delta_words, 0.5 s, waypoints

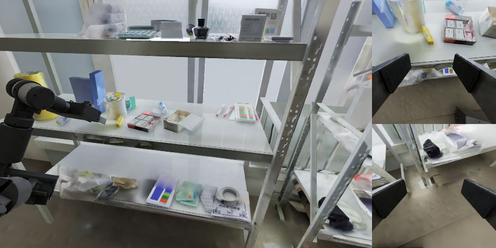R 610 685 228, 37 65 66, 87 2 -50, 86. L -384 353 679, 21 68 71, 96 0 -28, 64. Base. Head 30 29. Camera 464, 0 48 88, 100 -1 0

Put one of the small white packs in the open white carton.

R right 1 near 1 tipaway 0 L right 0 tipaway 1 close 2 B524506473 E500500
